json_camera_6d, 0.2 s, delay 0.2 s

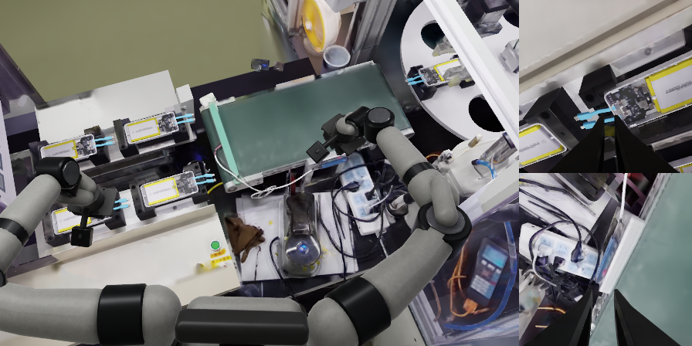R 210 -64 1194, -3 39 92, -62 -73 29, 19. L -392 96 1104, -6 38 92, -99 -13 -1, 8. Camera 1336, 2 -40 -92
{"right": {"position": [0.210, -0.064, 1.194], "rotation": [-0.783, 0.564, -0.263, -0.621, -0.727, 0.293], "gripper": 0.019}, "left": {"position": [-0.392, 0.096, 1.104], "rotation": [-0.115, 0.917, -0.382, -0.992, -0.129, -0.012], "gripper": 0.008}}

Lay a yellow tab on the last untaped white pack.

{"right": {"position": [0.210, -0.064, 1.194], "rotation": [-0.783, 0.564, -0.263, -0.621, -0.727, 0.292], "gripper": 0.020}, "left": {"position": [-0.452, 0.088, 1.104], "rotation": [-0.031, 0.918, -0.395, -0.999, -0.037, -0.008], "gripper": 0.007}}
